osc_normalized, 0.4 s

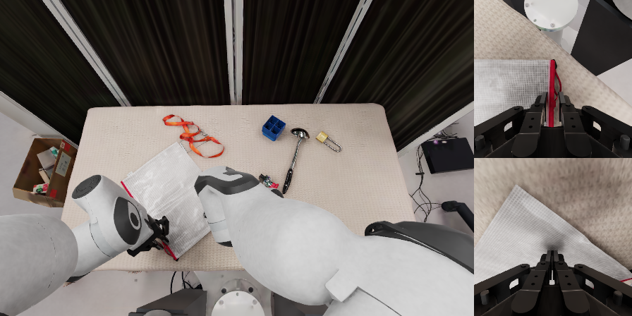R 349 121 30, 7 57 -82, -99 11 -1, 1. L 255 259 41, -28 -28 -92, -69 73 -1, 13. Camera 196 19 867, 39 1 -92, 2 -100 -1

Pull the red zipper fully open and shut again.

[-0.001, 0.002, 0.002, 0.000, 0.000, 0.000, 1.00, 0.200, 0.192, 0.001, 0.000, 0.000, 0.000, 1.00]
